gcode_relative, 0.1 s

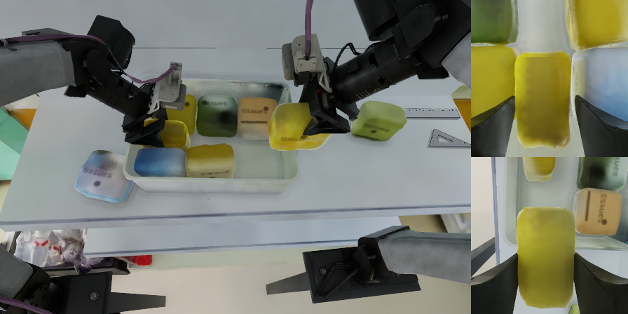R 238 -180 230, 11 64 -76, 99 -3 12, 53. L 314 91 102, -6 -64 -76, -99 12 -3, 64. Camera -32 -10 618, 46 -9 -88, -10 -99 5

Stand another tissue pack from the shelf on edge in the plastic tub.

T1 G91 G1 X-1.3 Y10.8 Z-1.8 A0.2 B0.7 C0.0 S39.7
T2 G91 G1 X-3.2 Y3.0 Z15.9 A-0.7 B-1.3 C0.7 S64.1
